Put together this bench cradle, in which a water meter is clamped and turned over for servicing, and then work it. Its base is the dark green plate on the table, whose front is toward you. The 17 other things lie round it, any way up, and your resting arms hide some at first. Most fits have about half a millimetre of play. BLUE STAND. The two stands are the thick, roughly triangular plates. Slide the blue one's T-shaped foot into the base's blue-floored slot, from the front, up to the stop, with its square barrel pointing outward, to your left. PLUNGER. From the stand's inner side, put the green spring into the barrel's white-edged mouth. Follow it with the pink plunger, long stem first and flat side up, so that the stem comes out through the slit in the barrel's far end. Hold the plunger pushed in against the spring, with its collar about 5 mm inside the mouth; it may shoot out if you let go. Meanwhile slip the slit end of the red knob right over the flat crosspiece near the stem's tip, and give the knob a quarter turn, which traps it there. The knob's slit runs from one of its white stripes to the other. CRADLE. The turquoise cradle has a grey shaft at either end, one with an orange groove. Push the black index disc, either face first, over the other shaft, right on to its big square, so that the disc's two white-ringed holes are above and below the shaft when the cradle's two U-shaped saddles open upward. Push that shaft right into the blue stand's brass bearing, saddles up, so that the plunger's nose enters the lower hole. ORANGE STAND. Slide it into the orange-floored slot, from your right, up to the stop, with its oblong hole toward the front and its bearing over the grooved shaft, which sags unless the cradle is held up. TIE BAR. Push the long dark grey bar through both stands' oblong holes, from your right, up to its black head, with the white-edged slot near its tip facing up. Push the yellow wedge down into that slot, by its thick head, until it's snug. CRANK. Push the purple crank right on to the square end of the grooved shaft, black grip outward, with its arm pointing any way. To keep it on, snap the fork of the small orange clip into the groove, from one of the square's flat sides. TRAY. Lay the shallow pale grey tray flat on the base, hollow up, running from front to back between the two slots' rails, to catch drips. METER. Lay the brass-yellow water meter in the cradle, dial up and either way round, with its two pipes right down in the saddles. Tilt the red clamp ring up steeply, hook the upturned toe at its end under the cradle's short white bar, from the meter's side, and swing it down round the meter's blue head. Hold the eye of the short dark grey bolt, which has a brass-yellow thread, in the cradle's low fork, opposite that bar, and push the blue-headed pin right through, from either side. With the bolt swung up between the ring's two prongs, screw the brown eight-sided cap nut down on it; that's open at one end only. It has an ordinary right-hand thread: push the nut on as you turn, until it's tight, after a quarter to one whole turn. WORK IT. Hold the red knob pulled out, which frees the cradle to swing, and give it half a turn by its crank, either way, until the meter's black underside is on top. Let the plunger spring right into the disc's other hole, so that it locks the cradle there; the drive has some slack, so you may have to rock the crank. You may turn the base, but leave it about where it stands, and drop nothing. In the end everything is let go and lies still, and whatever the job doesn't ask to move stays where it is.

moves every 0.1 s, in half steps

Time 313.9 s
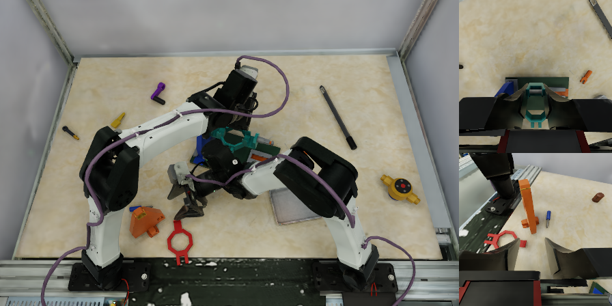C561 R452724334410526465464500593057 L500710396522573564594501466032

R490502497501492502500
R490500497501492502500
R490500497501494502500
R494502496
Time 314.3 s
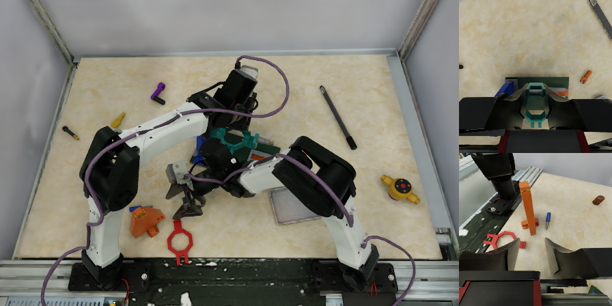C561 R451724334410525463462499592057 L500710396522573564594501466032

R499504496
R499502496
hold
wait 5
R489508487499488498500 L506502498
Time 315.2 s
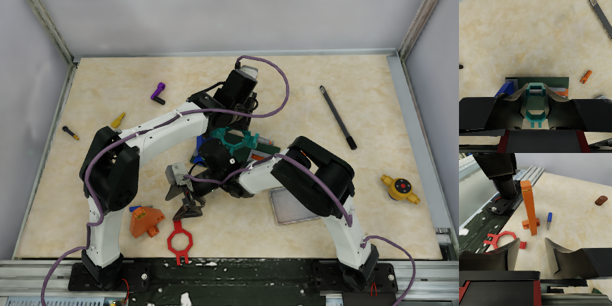C561 R451724333411525462460499592057 L500710396522573564594501466032

R477514473499476496500 L509504496
R462516463497468497488 L509504496
R463516459497464497488 L509504496
R480516465496472495491 L507504497
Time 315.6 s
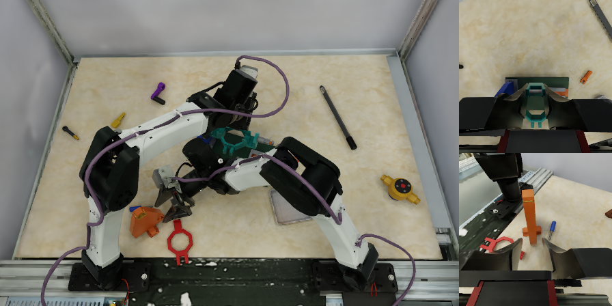C561 R444725330417525450448498586046 L500710396522573564594501466032

R486508475497480497494 L506504498
R489504483497486497495 L504504499
R484502487497490499500 L504504499
R485502489498492501500 L504504499
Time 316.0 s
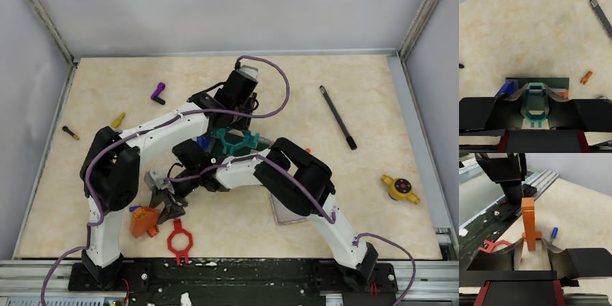C561 R440725328420525445443498582041 L500710396521573565594501467032

R493504488497494499500 L504504499
R496504489497494499500 L506504498
R491504488 L506504498
R489504487 L504502499
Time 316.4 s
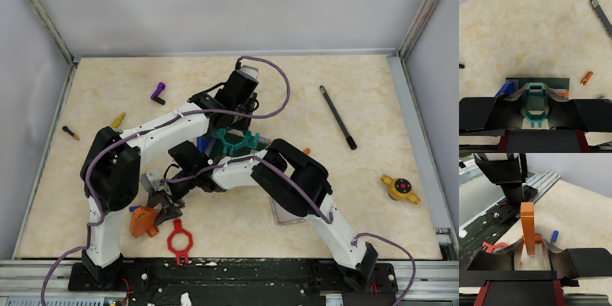C561 R438725327421525444441498581041 L500710397521573565594502467032

R490504485 L503502497
R493504488 L503502497
R498504494 L503502497
L503502497
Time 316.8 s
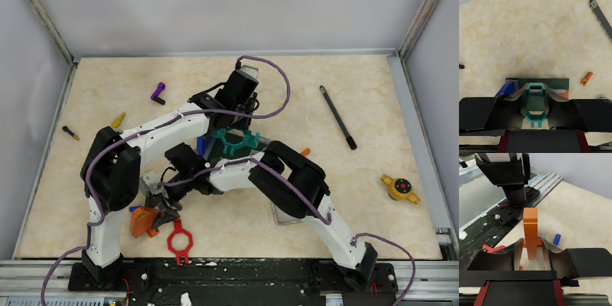C561 R437725325422524442440498580041 L500710397521573565594502467032

L502502495
L500502496
L500502496
L500504496
L500502496
L499502496
hold
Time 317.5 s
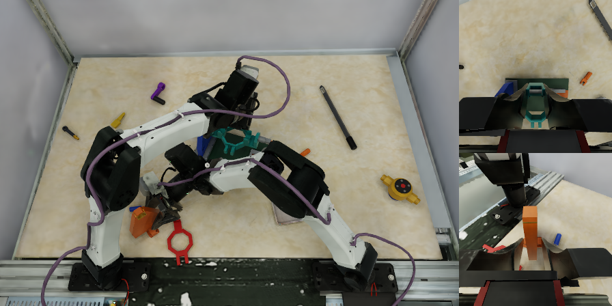C561 R437725325422525442440499580041 L501710397522573565594501467032

hold
hold
hold
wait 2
R499498503502498499460
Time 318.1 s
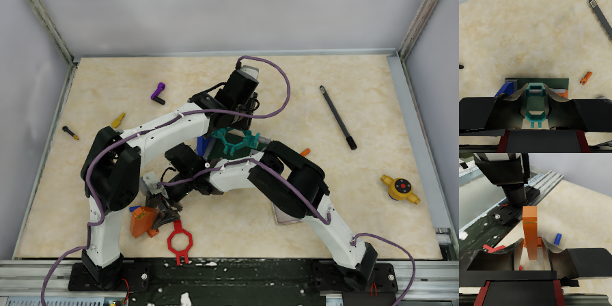C561 R437725325422525442440499580034 L501710397522573565594501467032

R500498500502498499460
R500498500502498499474
R502500499500498500486
R502500499500498500486
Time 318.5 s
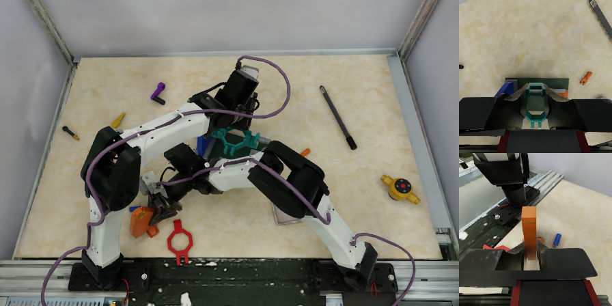C561 R437725325422525442440500580016 L501710397522573565594501467032

R502500499500500500486
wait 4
R504474511501506502490
R508448525501510502490
R534438549502536506490
R560428571501560508490
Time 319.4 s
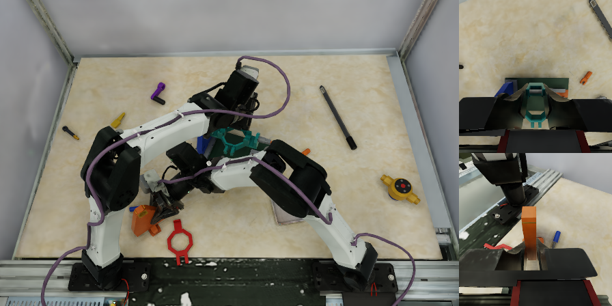C561 R440725327420526446445502583016 L501710396522573565594501467032

R591430574504572509490
R593430573507572512490
R592430567510568515490
R594432565510566515490
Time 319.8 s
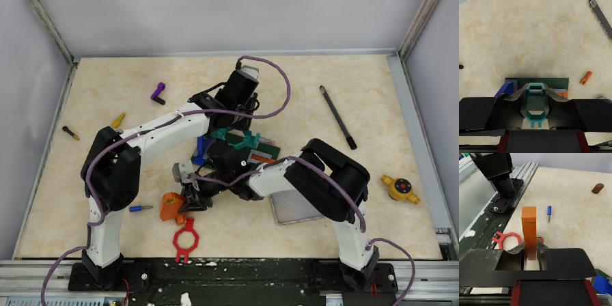C561 R459723334408529473473505596016 L501710396522573565594501467032

R598434565510580513490
R603434567510596513490
R603444561509608512490
R600452560511614511490
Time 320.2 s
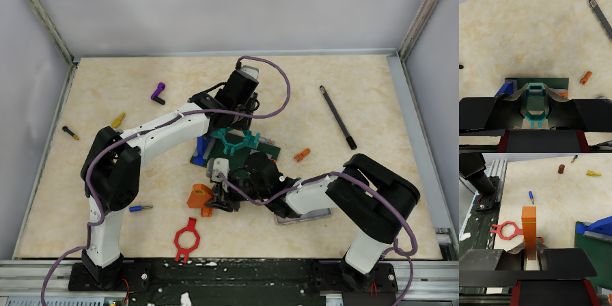C561 R477721338406533511513504599016 L501710396522573565594501467032

R598456559511616513490
R601458555511618513490
R609456559512620515490
R614454561515620516490
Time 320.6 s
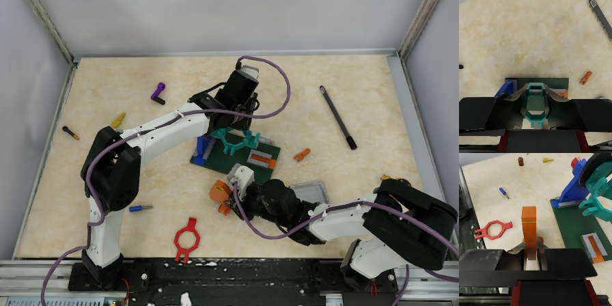C561 R490719340422534552555499584016 L501710396522573565594501467032

R623462562512620515490
R634474558510620513490
R639482555509618512490
R644484551509618512490
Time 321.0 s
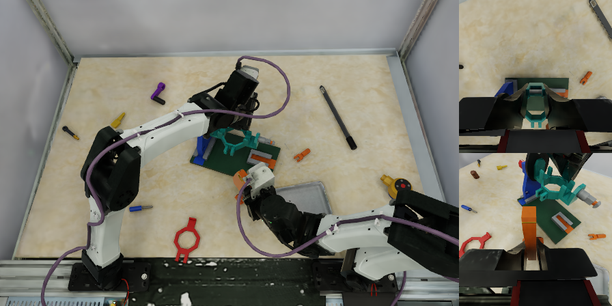C561 R504717345454532583587497550016 L501710396522573565594501467032

R646486555510614513490
R645484560511612513490
R631476574517608517490
R621472586521606520490
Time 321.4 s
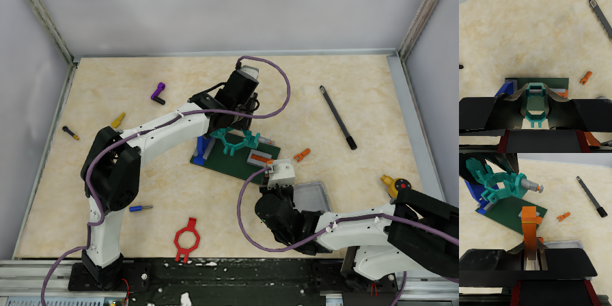C561 R521719353495531595600497507016 L501710396522573565594501467032

R608490591520596514490
R596506587517582506490
R549508565515556501490
R505502545514534499490
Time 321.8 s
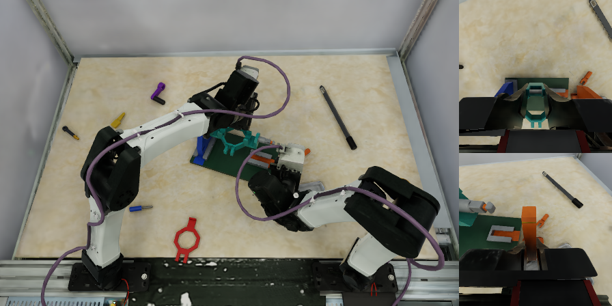C561 R533724365527531591596495473016 L501710396522573565594501467032

R489482526516520502490
R492476512517514504490
R508476503514514503490
R508476503515514505490
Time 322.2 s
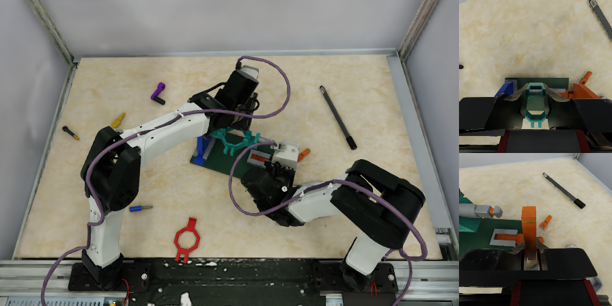C561 R531725367529530591596495471016 L501710396522573565594501467032

R506476504514512503490
R506476504514512503490
R506476504514512503490
R506478504511510502490
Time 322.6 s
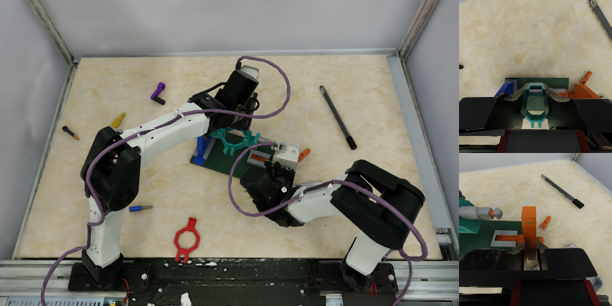C561 R531724367530529591595497469016 L501710396522573565594501467032

R506484504510508503490
R505488502507506502490
R504494500
R503496501
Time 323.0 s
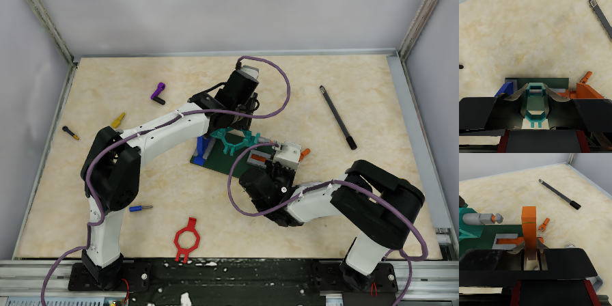C561 R531722367534525591594499466016 L501710396522573565594501467032

hold
hold
hold
hold
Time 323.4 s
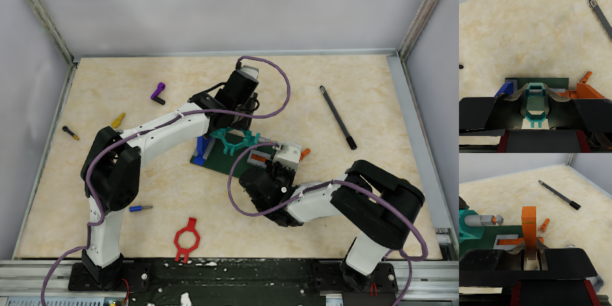C561 R531722367534524591594500465016 L500710396522573565594501467032

hold
L499500498
L500500496
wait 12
R496504500
R490506502
R488506502
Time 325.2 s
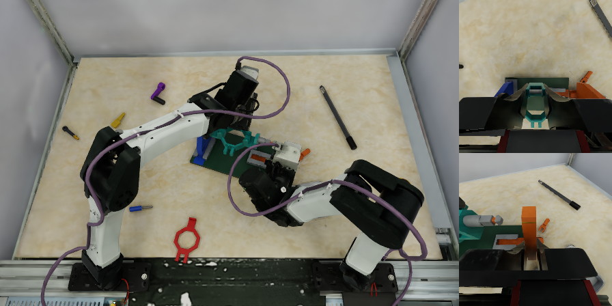C561 R531722367534525591594499465016 L500710396522573565594501467032

R482504505
R479500506
R479498506
R484500502
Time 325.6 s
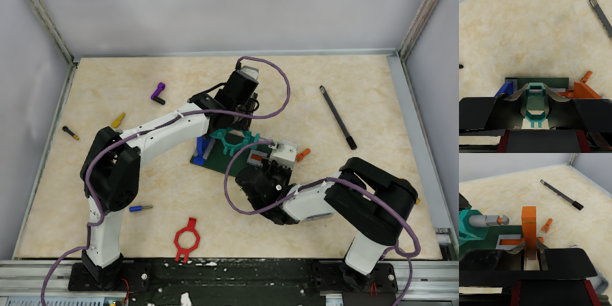C561 R529722369533524591594499466016 L500710396522573565594501467032

R491502499
R495502498
R495502498
R495502498
R495502498
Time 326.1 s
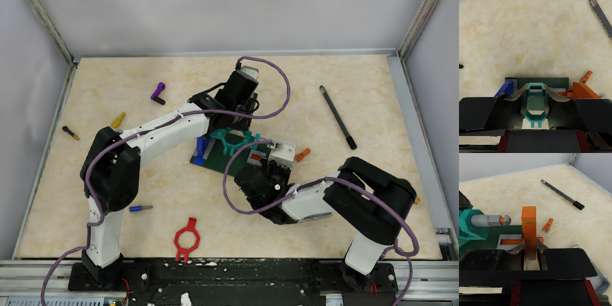C561 R528722369533525591594499466016 L500710396522573565594501467032

R497502497
hold
hold
hold
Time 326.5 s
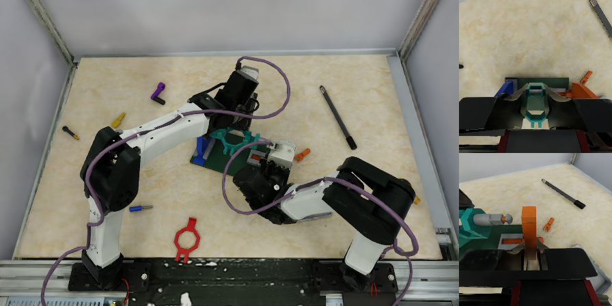C561 R528722368533525591594500466016 L500710396522573565594501467032

hold
R504500500
R505498502
R504498500
R504498500
R504498500
R504498500
R504498500
R504498500
R504498500
R504498500
R504498500
hold
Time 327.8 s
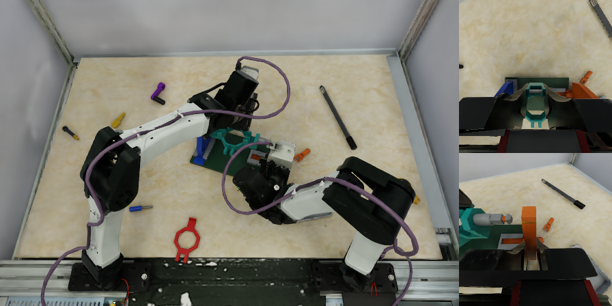C561 R528722368533525591594499466016 L500710396522573565594501467032

R501498502
hold
hold
hold
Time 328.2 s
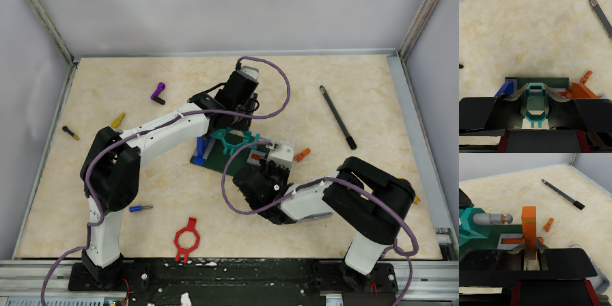C561 R528722368533525591594498466016 L500710396522573565594501467032

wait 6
R496498501
R495498504500500500490
R493498503
R491498504
R485498506
R479498506
R475498508
R475502508
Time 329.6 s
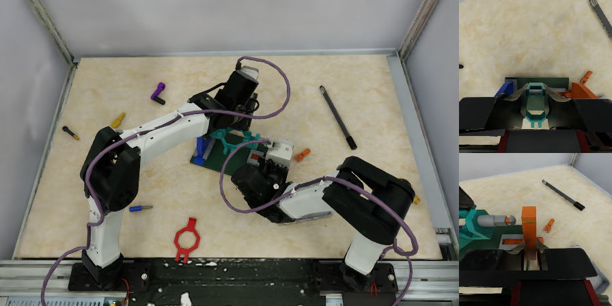C561 R527722369533525591594497466016 L500710396522573565594501467032

R471502509
R469502510
R474502506
R472500506
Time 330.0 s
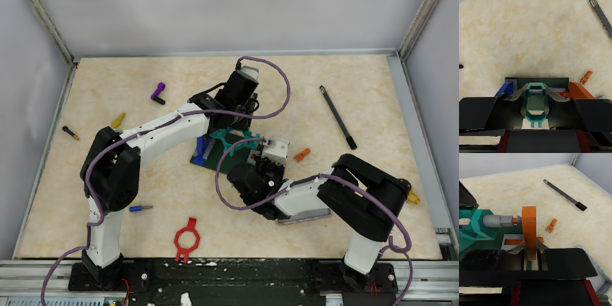C561 R525722370534526591594496466016 L500710396522573565594501467032

R471498507
R471498507
R467498509502500506490
R500500500500500500490
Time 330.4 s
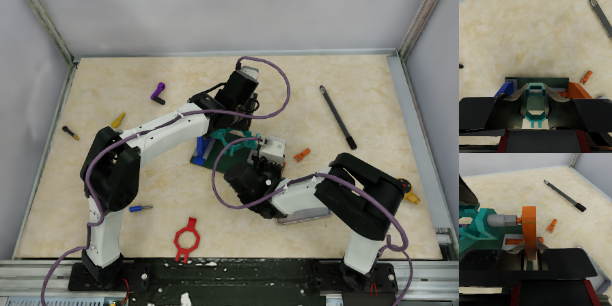C561 R524722370535525590594493466016 L500710396522573565594501467032

hold
hold
hold
R497500497
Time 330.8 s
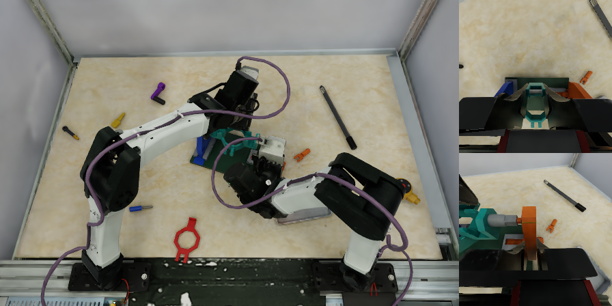C561 R524722370535525590594493466016 L500710396522573565594501467032

hold
hold
hold
hold
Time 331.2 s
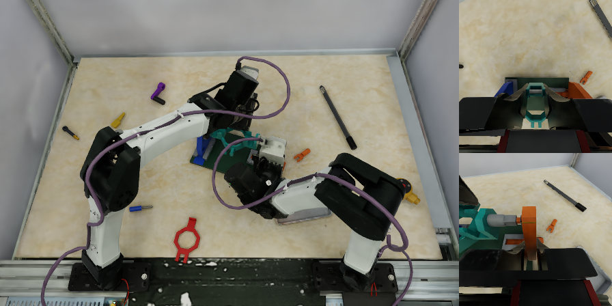C561 R524722370535525590594494466016 L500710396522573565594501467032

hold
R498500501501500504490
R497500503503500507490
R496502501503500507490
R496504501503500507490
R488504502
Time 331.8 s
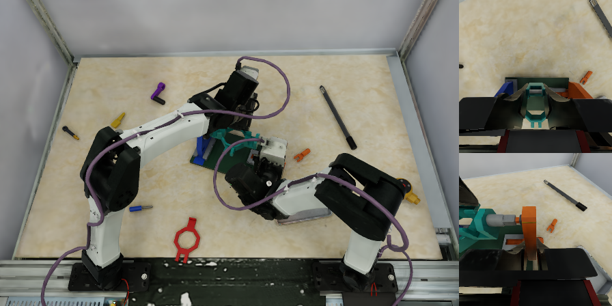C561 R525722370534525591594496466016 L500710396522573565594501467032

R485504506
R479502508
R474502510
R474502510
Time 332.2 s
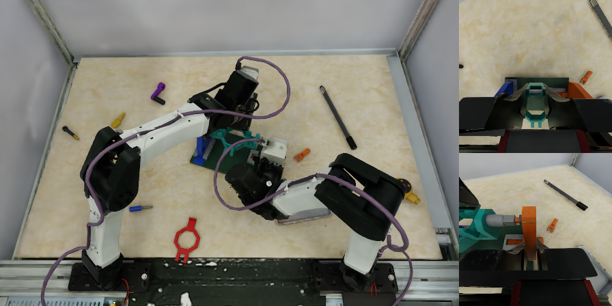C561 R524722370534525591594497465016 L500710396522573565594501467032

R470502512
R466502513
R466502513
R470502512
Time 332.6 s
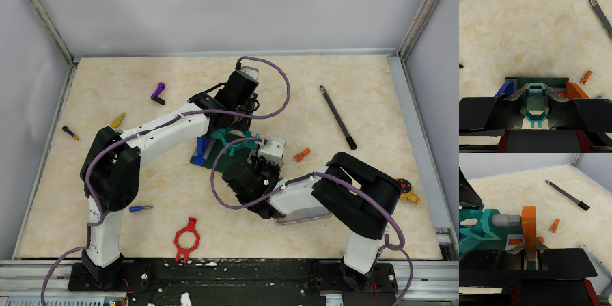C561 R523722371534525591594497466016 L500710396522573565594501467032

R476500509
R500500500500500500490
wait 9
R498500501501500502490
R496500501501498504490
R494500502
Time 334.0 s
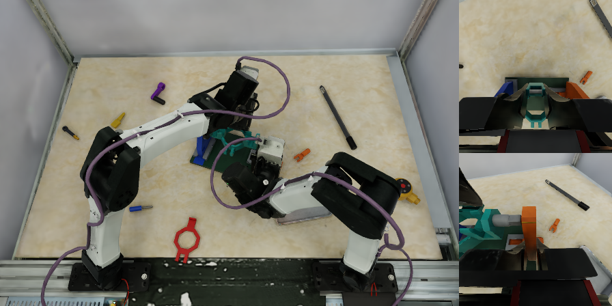C561 R523722371534525591594497465016 L500710396522573565594501467032

R493500503
R500500500500500500490
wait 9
R496498501501500502490
R491498504
R487498505501498504490
R483498506500498506490
R479496508501498508490
R476496509501498508490
R471496509502496510490
